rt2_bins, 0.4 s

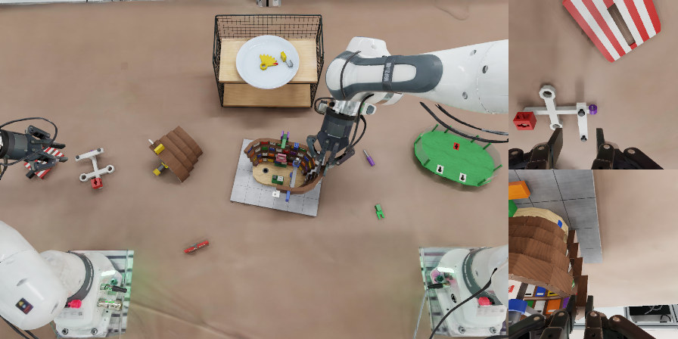R 271 -134 137, -68 21 -70, -28 -96 -1, 12. L 353 622 102, 18 -47 -86, 95 32 3, 36. Camera -41 28 1065, 32 2 -95, -1 -100 -3

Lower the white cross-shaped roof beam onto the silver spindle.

0 128 128 128 128 128 128 254 130 119 113 127 126 129 146
